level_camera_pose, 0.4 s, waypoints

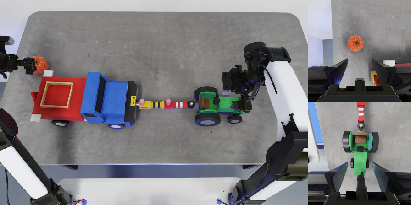R 277 694 327, -14 99 0, 4 0 100, 71. L -494 717 461, 6 92 39, 100 -3 -8, 73. Camera 835, 1 91 41, 100 -1 0
R569673332486599500504500600071 L376679365506592539600497492073

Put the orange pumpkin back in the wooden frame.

L373685375503588548600500494088
